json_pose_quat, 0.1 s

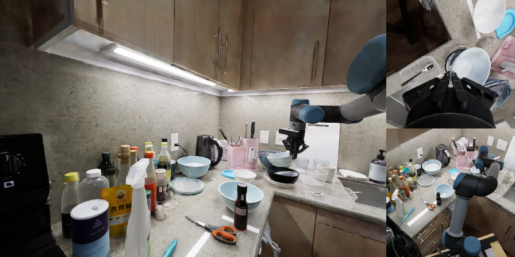R 644 -392 191, 10 -13 -99, 99 2 10, 6. Camera 161 476 405, 88 -46 -10, -46 -89 3
{"arm": {"position": [0.644, -0.392, 0.191], "rotation": [0.083, 0.699, 0.710, -0.011], "gripper": 0.006}}

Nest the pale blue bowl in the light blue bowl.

{"arm": {"position": [0.646, -0.301, 0.190], "rotation": [0.071, 0.637, 0.767, 0.013], "gripper": 0.000}}
